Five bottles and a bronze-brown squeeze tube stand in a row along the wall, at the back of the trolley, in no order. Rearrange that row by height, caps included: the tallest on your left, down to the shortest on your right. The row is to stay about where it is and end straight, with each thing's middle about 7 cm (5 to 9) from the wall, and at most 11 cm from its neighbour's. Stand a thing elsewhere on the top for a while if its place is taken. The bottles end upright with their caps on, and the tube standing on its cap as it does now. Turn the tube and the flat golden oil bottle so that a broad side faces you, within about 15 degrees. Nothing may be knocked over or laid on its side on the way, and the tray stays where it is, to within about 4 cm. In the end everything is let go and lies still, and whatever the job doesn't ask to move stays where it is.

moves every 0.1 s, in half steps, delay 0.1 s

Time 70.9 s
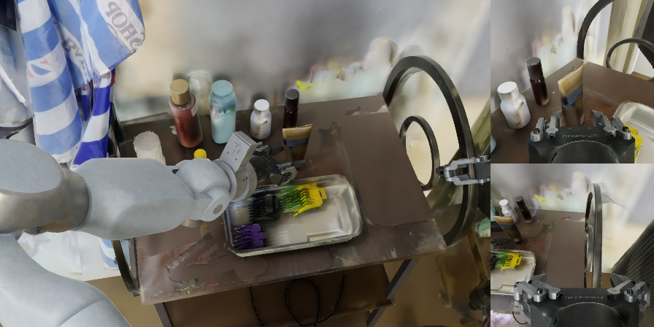C557 R590684370488582557598499522103e679612287 L525724403558555561572501430048e431618315

L480482485
L482482483
L482482481
L483482479
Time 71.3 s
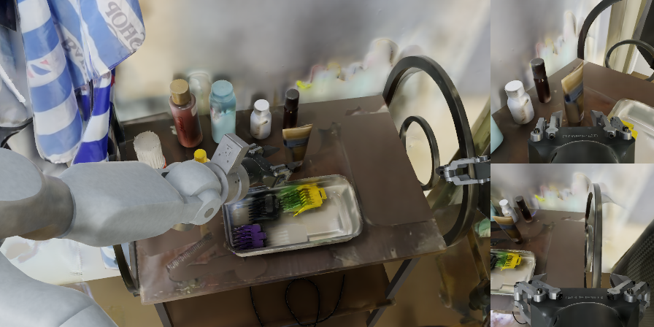C557 R590684370488582557598499522103e679612287 L521721400558554561572501431048e428615311

L485482480
L491488489
L491488489
L486486486
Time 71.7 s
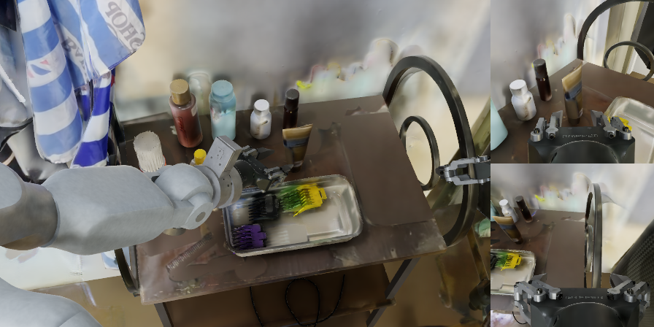C557 R590684370488582557598499522103e679612287 L518719397558555561572501431048e425613307

L482482483
L482482481
L483480479
L486484484
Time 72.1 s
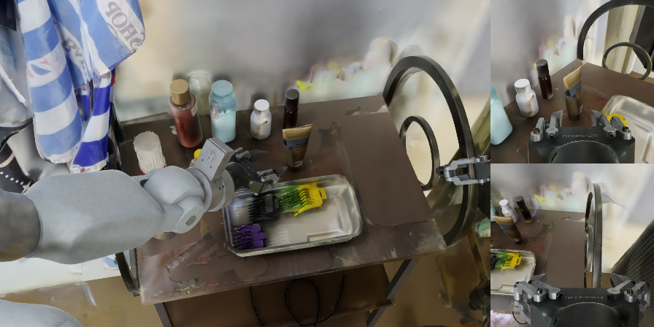C557 R590684370488582557598499522103e679612287 L515716394558555561572501431048e421612302

L493492491
L498496498
hold
hold
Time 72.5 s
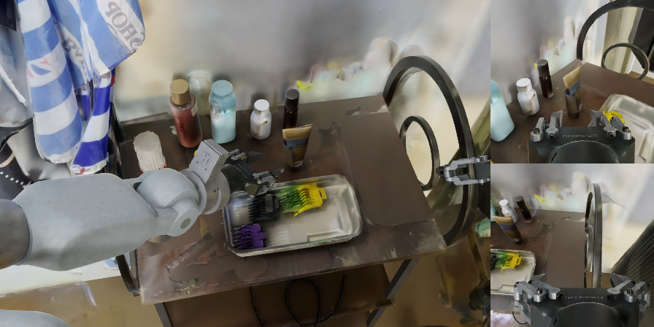C557 R590684370488582557598499522103e679612287 L513714392558555561572501431048e420611300

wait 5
L505500493500502500500e502496502
L517496476494504499500e513476506
L528494455488506498500e531448512
L531488438486508500500e546420514
L514490423481504505500e560398506
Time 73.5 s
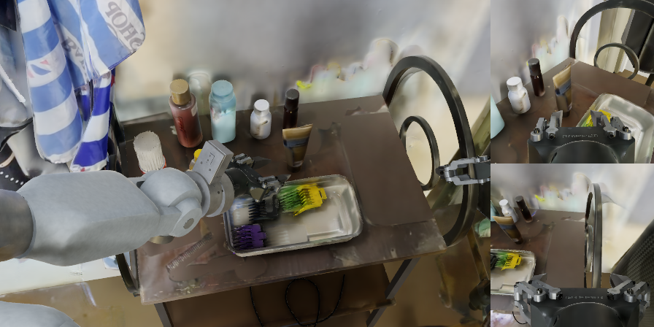C557 R590684370488582557598499522103e679612287 L517713387560557556570496429048e424603300

L487486419479498509500e574380492
L453478427480490511500e584370473
L418470438484478514500e593366454
L391454453490468515500e600372433
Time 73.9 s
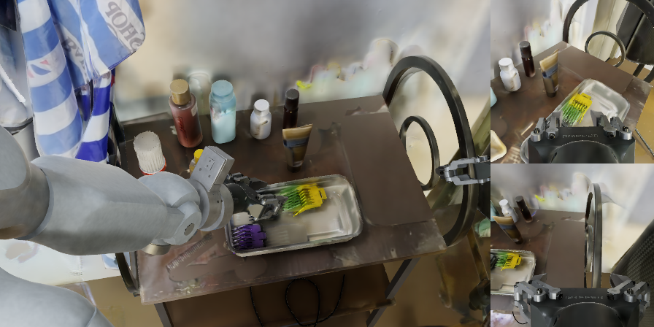C557 R590684370488582557598499522103e679612287 L511709372553568550574491434048e439580297

L372440464496462516500e600384417
L364426475502456512500e597402408
L369418480509456509500e591422407
L387422483511460508500e576444416
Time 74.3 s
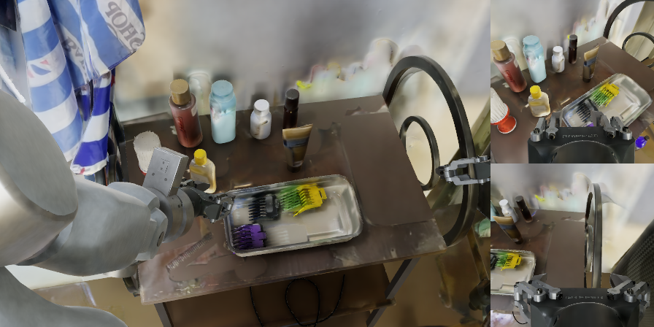C557 R590684370488582557598499522103e679612287 L486696366531573561590497458048e458558282

L413436486510468503500e558464433
L449460491508480501500e536480460
L478484495504492503500e516492486
L494498497
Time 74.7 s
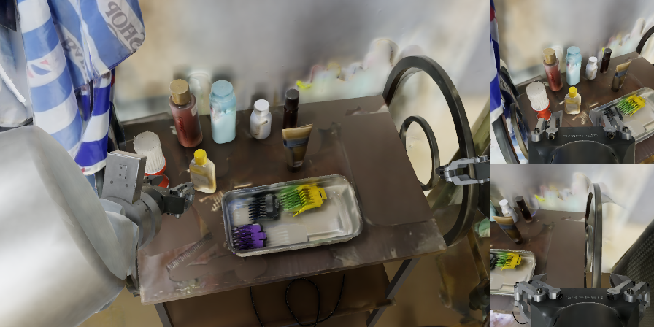C557 R590684370488582557598499522103e679612287 L471685364517569570597501475048e469551270

hold
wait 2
R478492501496494497491
R455484504492486497491
R442476510492480497482
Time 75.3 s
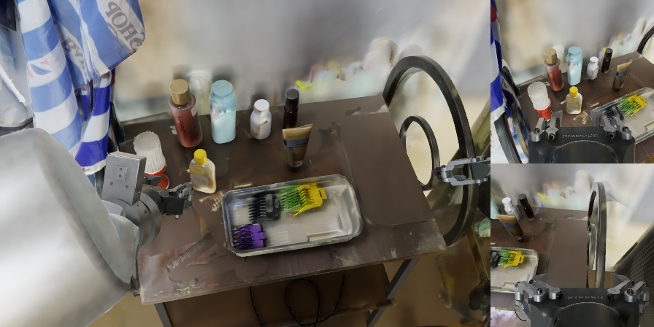C557 R587683370487583554597499525098e678609289 L470685364517569570597501476048e469550270

R446476511492482497482
R455480508495486495482e457438533
R471486506496492497482e467448518
R479488507496494497482
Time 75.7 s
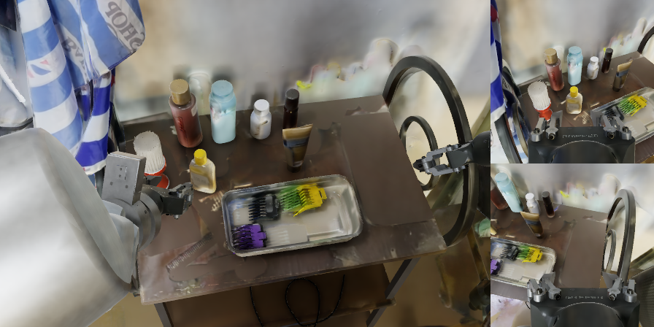C557 R577680371482586548593499536079e671599296 L470685364517569570597501476048e469550270

R479490507496494497482
R477490505498492498482
R481492504498494498483
R486494502498496500489e476462501
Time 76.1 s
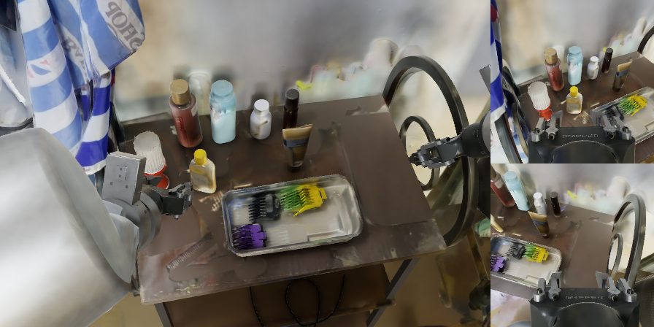C557 R572678371482587545591498541052e666592299 L470685364517569570597501476048e469550270

R488494502498496500495e474460496
R493494505
R491496505498498498500
R490496503498496498500
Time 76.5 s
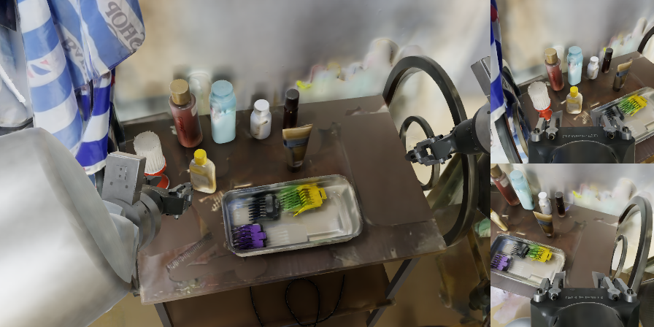C557 R569677372481588544590498543045e662587299 L470685364517569570597501476048e469550270

R490494503e478470495
R494498501e483474494
R501498504
R502498502
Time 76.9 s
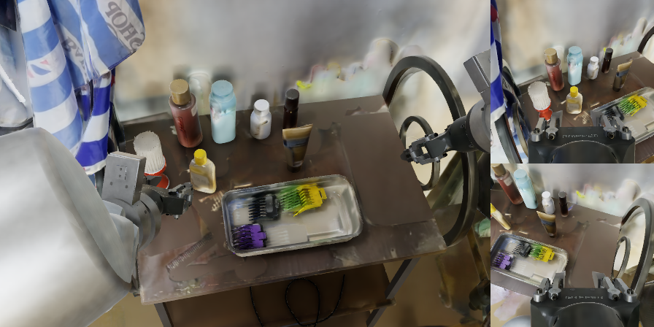C557 R568676372481588543589498545045e659583300 L470685364517569570597501476048e469550270

R502498502
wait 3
R496500514e497502508
R488506545506502497500e479500534
R473516583513506496500e452502568
R448528612517508494500e428512599
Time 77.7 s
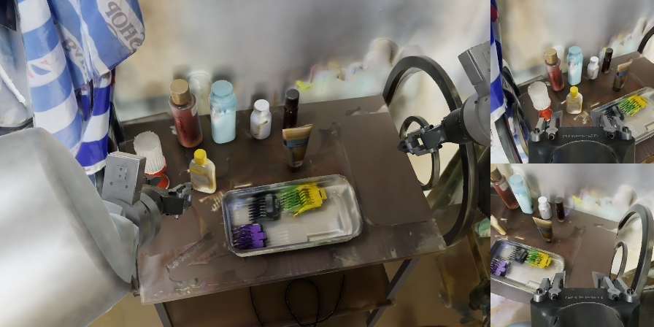C557 R566676378482587546590495543045e655584305 L470685364517569570597501476048e469550270

R418540626521508497500e409532621
R385556622520506501500e393556631
R361572604517504506500e385580630
R344580580513506512500e383600615
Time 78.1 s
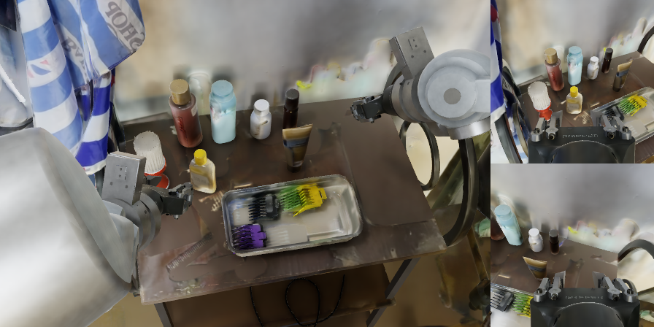C557 R549684403486579560592488537045e638591326 L470685364517569570597501476048e469550270

R344584551508506515500e388610596
R357580527506506517500e401606571
R389566511502506516500e425588546
R431544501499504510500e454558526
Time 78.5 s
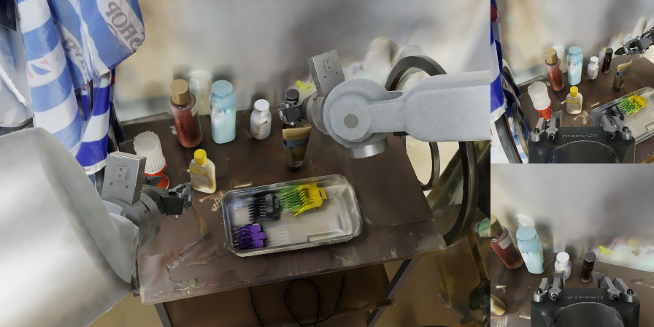C557 R520699413481572566595495532045e618609344 L470685364517569570597501476048e469550270

R472518500e481526509
R494504501
hold
hold
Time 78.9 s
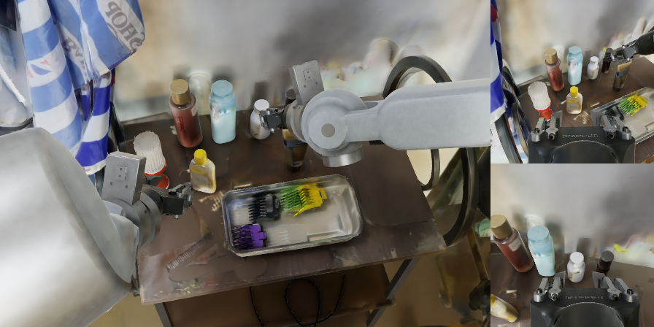C557 R514702413480572566595498531045e612616347 L470685364517569570597501476048e469550270

hold
R494516513
R490530527
R487546539
R486554544e474554513
R492538531e487546508
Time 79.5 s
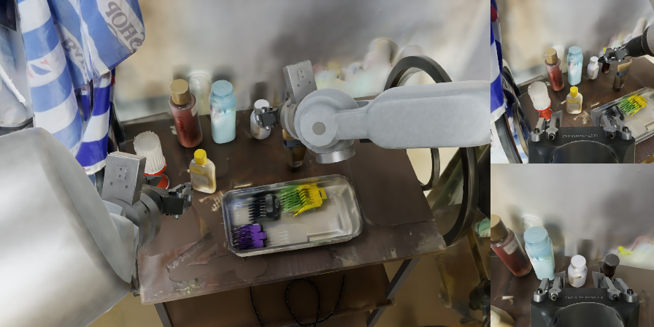C557 R512708419479572567595498531045e609620348 L470685364517569570597501476048e469550270

R493536525
R486532530
R491528521
R495524520
